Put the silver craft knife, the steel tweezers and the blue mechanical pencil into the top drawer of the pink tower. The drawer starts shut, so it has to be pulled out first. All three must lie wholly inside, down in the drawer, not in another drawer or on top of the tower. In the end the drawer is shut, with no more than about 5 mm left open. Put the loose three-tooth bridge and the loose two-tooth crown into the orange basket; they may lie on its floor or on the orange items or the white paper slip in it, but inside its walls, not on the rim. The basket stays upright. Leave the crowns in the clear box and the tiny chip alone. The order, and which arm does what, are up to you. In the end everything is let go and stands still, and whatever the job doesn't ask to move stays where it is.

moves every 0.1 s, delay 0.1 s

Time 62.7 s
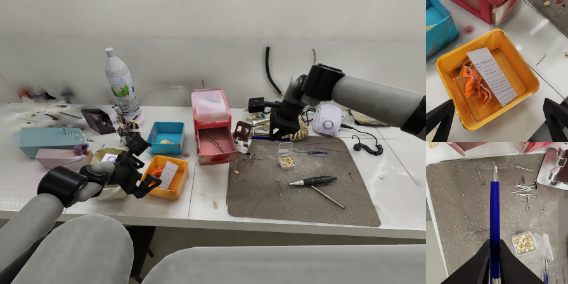C546 R543611365478598502521503598009e600546293 L453628345550571550571500430089e418578235

R469494504501509499492
R470497504499515497492
R471497503499509498492
R468495503500509499492
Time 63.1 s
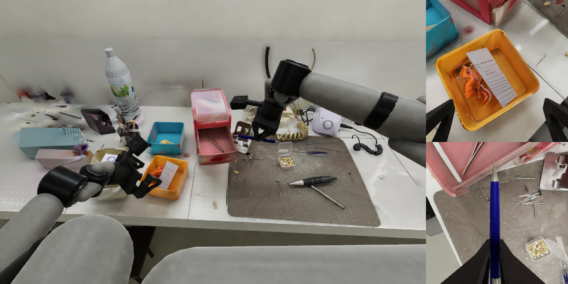C546 R531611364480598502536506593009e590549300 L453628345550571550571500430089e418578235

R470495506500514497492
R473496505500510498492
R469494504500510499492
R470496505499515497492
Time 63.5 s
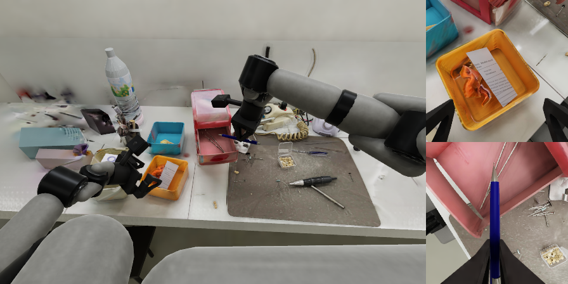C546 R520611364484599502550507586009e578551305 L453628345550571550571500430089e419578235

R476493505500511498492
R473497507501508500492
R476508508500510499492
R477516509500511499492
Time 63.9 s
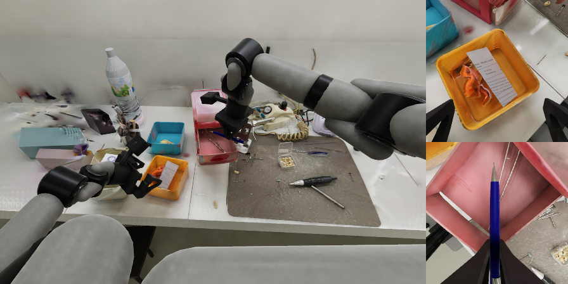C546 R511611366488599504563505577009e566548309 L453628345550571550571500430089e419578235

R476517510500510501492
R479513511500509502492e473500502
R484511513502508501492e477493502
R488510510503505502492
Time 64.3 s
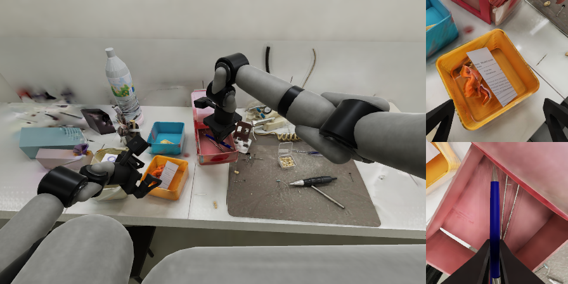C546 R504619369488599504574506567009e555552310 L453628345550571550571500430089e419578235

R490509508504503503492
R496507505502502501514
R499503502501501500512e498496500
R499499503501501500510
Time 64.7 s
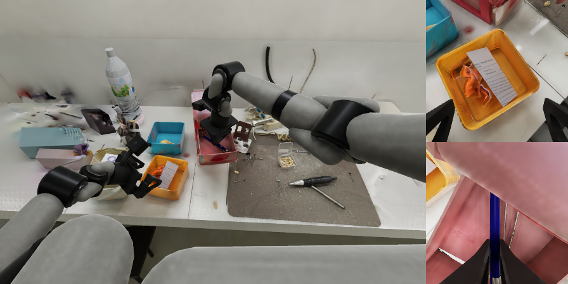C546 R501622371486599506576506565014e552552310 L453628345550571550571500430089e419578235

R499497504
R501498504
R499498503
R501485501
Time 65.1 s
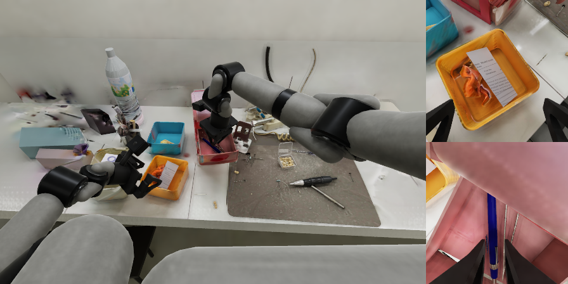C546 R501622371487599507576506565019e553551310 L453628345550571550571500430089e419578235

R503473498
R506473496503497504500
R512482495506494507500e541496496
R521492492507493508509e552492493
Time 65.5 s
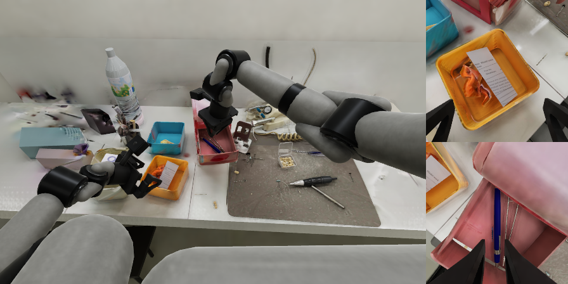C546 R500612371481598511573506568019e559552310 L453628345550571550571500430089e419578235

R525493494508493508509
R522490495508493509510
R520492492508492509506
R514496495505495505500
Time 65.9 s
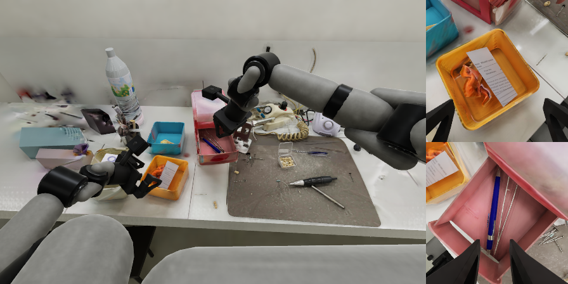C546 R507608368466592519564508576030e577550306 L453628345550571550571500430089e419578235

R511501499
R502503499
R499502498
hold
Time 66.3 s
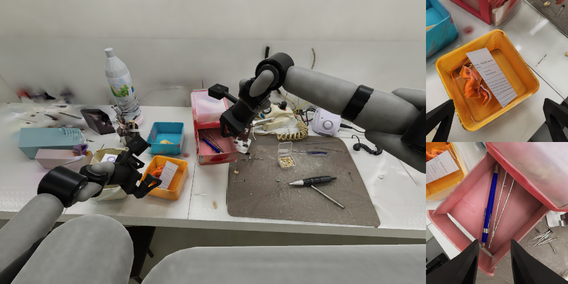C546 R510607367464591522562506578031e583549304 L453628345550571550571500430089e419578235

hold
hold
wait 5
R515501496501501501500
R528503491502502502500
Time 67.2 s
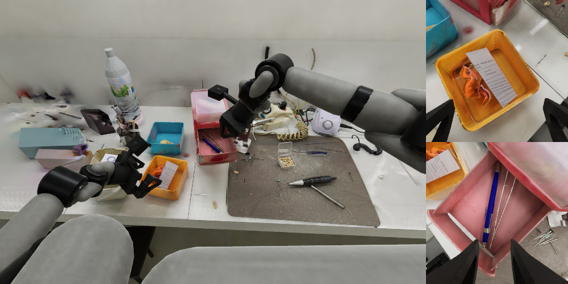C546 R510607367463590522562507579031e585549303 L453628345550571550571500430089e419578235

R540507488
R527506492
R524504492501502501500
R525503490503501502500
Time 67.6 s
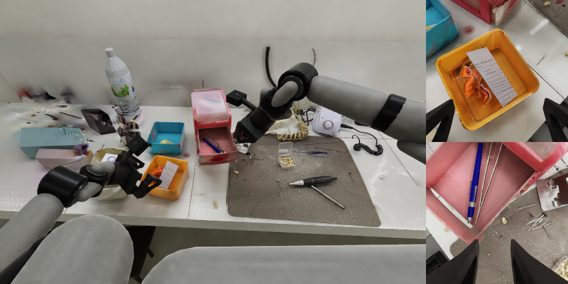C546 R521610364462589524563506577031e595548297 L453628345550571550571500430089e418578235

R537508488502502501500
R540512488502503500500
R538512488502503500500
R535512487502502501500
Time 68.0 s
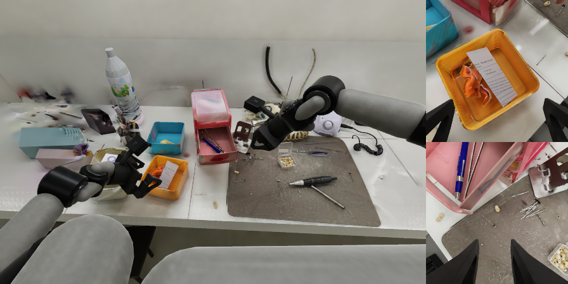C546 R533613360460587529565505576031e605546288 L453628345550571550571500430089e418578235

R536513489e521496474
R536515488501502501500e519497475
R534514490502503502500
R523507494
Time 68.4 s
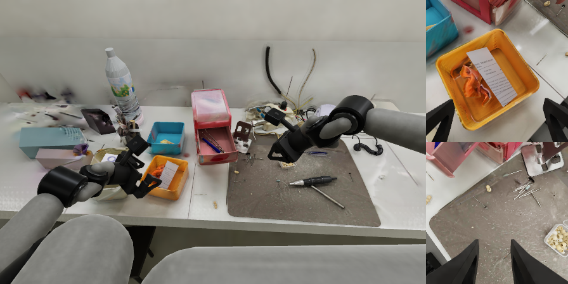C546 R546619355459586531567505575031e612545279 L453628345550571550571500430089e418578235

R523506494502501500500
R525508493503501501500
R536513490502502500500
R524509493
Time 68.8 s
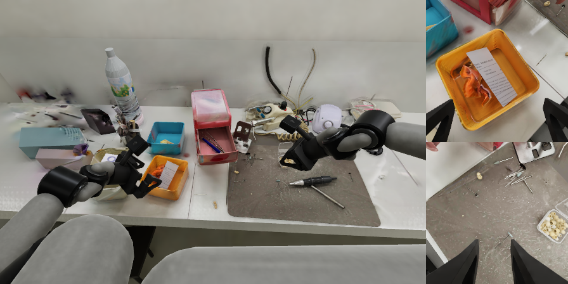C546 R556623352458584535567503574031e616542272 L453628345550571550571500430089e418578235

R523509493501502500500
R526511492502502501500
R535516488502502500500
R525511491
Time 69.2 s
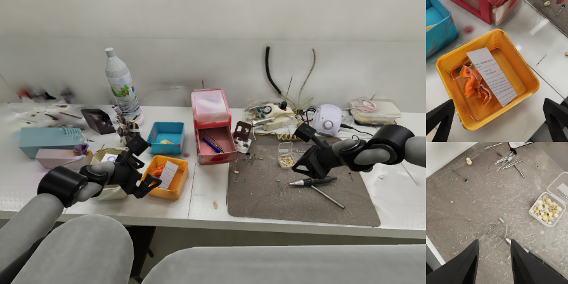C546 R565627350457582538569502572031e619539268 L453628345550571550571500430089e418578235

R523510491500502500500
R526511492501502501500
R535514490502502500500
R526510491
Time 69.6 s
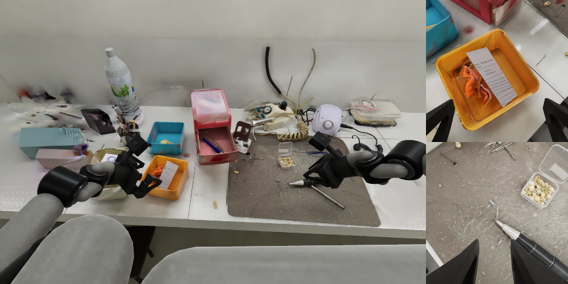C546 R575632347457580541570502571031e620538264 L453628345550571550571500430089e418578235

R522509492501501500500
R526511492502501502500
R532513490502502501500
R526510492
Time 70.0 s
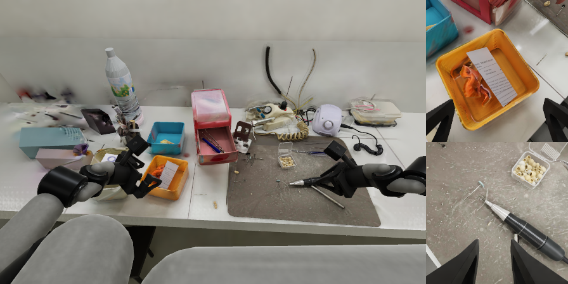C546 R585637343456578543571501570031e621537261 L453628345550571550571500430089e418578235

R517506495
R516504497501501500500
R517504497502502500500
R515503498
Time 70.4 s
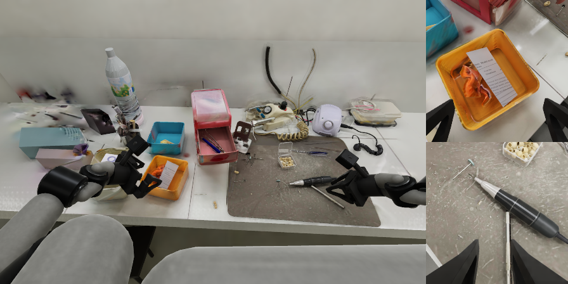C546 R592641340456578545572501569031e621537260 L453628345550571550571500430089e418578235

R512502499
R510500501
R509500501
R509500501501501500500
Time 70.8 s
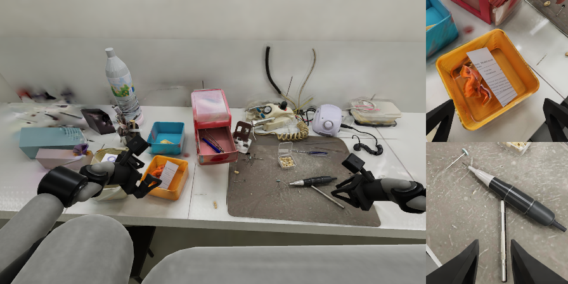C546 R596643339456578545573501568031e622538260 L453628345550571550571500430089e418578235

R509500501
R509499501
R507497502
R504496503
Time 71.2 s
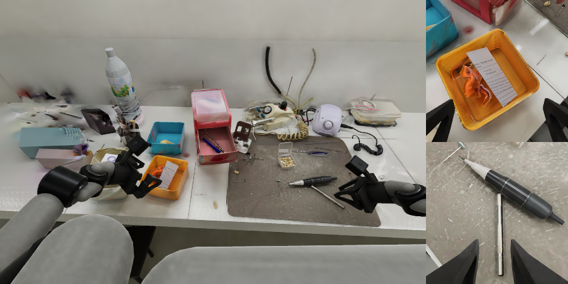C546 R598644338456578545573501568031e622538260 L453628345550571550571500430089e418578235

R503496504
R502496504
R502496504
R502497503
R502497502
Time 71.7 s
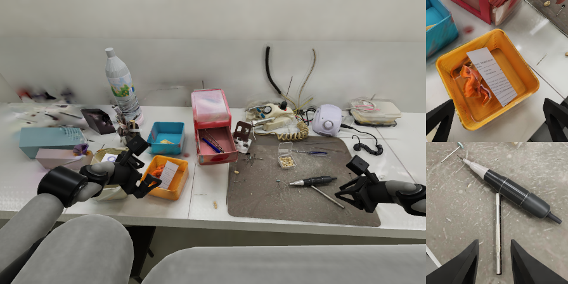C546 R598644338456577546573501568031e622538260 L453628345550571550571500430089e418578235

R501498501
R501498501
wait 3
R495511507501500500493
R490524514501499500493
